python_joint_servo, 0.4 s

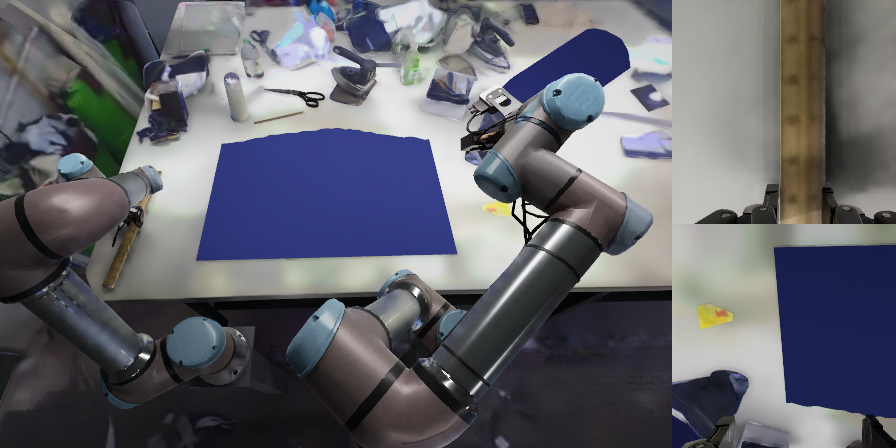R joints 44 -127 110 -94 -71 -40, 369 -369 437, 49 -3 -87, 2 100 -2, 87. L joints 116 -67 112 -134 -90 34, 429 663 27, 0 0 -100, 12 99 0, 31. Camera -160 -29 1057, 48 1 -88, -1 -100 -2
right.servo_j([0.774, -2.224, 1.919, -1.649, -1.243, -0.705])
right.gripper.move(0.087)
left.servo_j([2.025, -1.174, 1.950, -2.338, -1.566, 0.589])
left.gripper.move(0.031)

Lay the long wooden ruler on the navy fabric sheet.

left.servo_j([2.026, -1.225, 1.924, -2.265, -1.567, 0.590])
left.gripper.move(0.000)
